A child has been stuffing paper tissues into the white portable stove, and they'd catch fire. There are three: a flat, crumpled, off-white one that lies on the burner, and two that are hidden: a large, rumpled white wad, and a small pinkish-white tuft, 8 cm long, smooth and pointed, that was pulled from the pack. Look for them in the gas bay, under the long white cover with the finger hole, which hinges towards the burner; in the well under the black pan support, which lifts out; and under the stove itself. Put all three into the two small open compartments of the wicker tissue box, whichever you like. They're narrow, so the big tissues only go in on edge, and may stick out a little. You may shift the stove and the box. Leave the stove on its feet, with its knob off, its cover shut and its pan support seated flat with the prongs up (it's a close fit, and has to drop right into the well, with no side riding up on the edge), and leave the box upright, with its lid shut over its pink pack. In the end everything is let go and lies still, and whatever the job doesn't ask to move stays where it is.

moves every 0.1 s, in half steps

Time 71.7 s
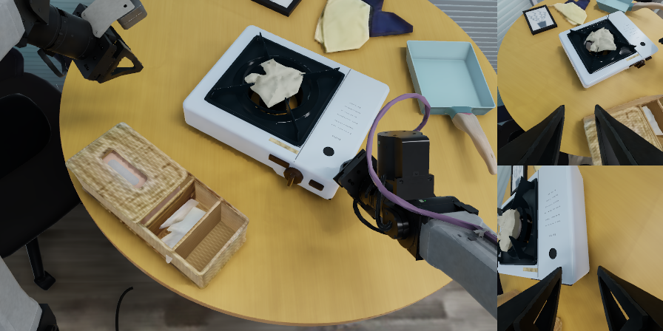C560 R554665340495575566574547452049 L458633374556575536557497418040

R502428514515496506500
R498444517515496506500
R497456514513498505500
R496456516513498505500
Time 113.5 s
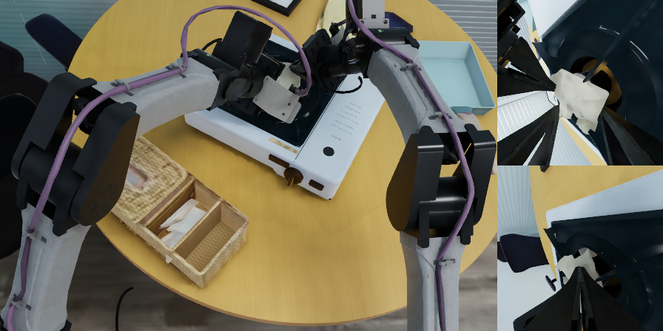C560 R528662397446571546560570461000 L518661389544571555459570442054

L502502501504502497500
L503498504508504493500
L503494504515506490500
L502492501516506486500
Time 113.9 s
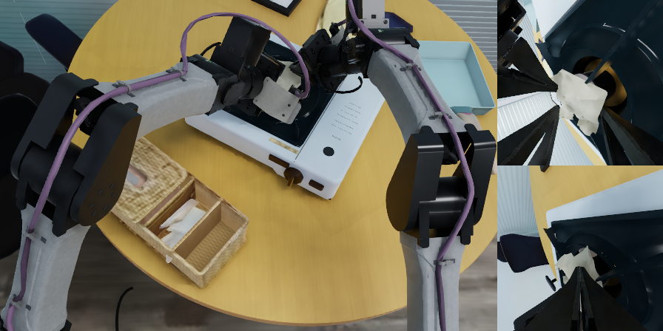C560 R528662397446571546560570461000 L519661390547567558460574446054

L500488500518506482500
L500484500517504480500
L500500500500500500500
L500500500500500500500
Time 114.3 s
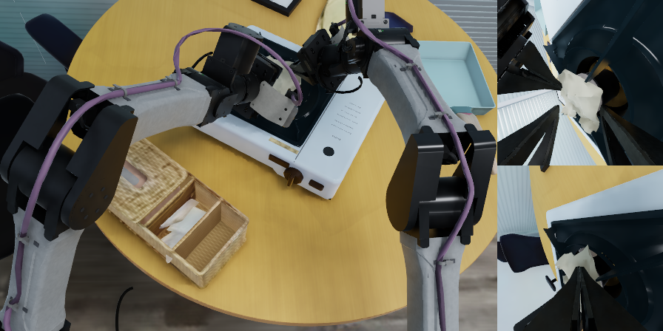C560 R528662397446571546560570461000 L519660389550561561462579452054

hold
hold
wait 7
L499496497505500496500
R500502500 L497492496508502489500
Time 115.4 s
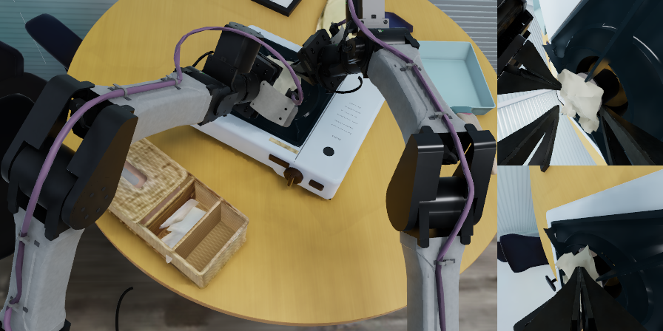C560 R528662397446571546560570461000 L518660389550560562463580452054

L497490496510502485500
L497488496511502483500
R500502500 L497486494511504483500
L497484494512504481500
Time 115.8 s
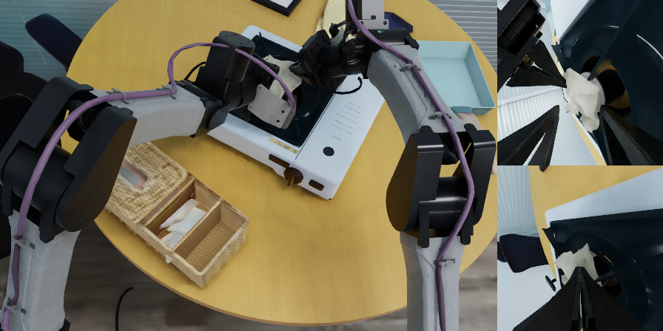C560 R528663397446571546560570461000 L518659389555551566469586459054

R498502499 L497482494513504484500
R496498498 L498482495513506484500
R496496498 L499482497509506487500
R497494496 L503484499508506489500
